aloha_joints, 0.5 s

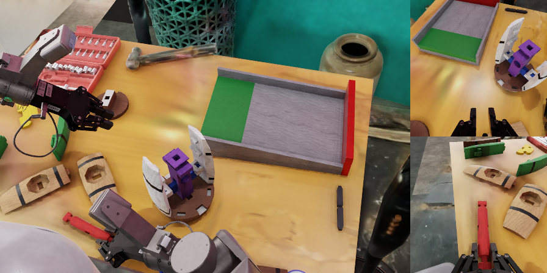R joints 2 25 -50 -91 3 10 25, 295 97 14, 26 83 -49, 95 -30 0, 19. L joints -59 56 79 -89 -44 17 -41, 471 120 149, 20 -72 -67, -96 -27 0, 18. Camera 12 -202 725, 60 17 -78, 19 -98 -8
[-1.026, 0.975, 1.379, -1.551, -0.774, 0.291, -0.715, 0.26, 0.035, 0.431, -0.865, -1.595, 0.047, 0.168, 0.428, 0.27]

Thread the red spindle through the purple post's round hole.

[-1.026, 0.975, 1.379, -1.551, -0.774, 0.291, -0.715, 0.25, 0.027, 0.466, -0.848, -1.723, 0.064, 0.266, 0.434, 0.00]
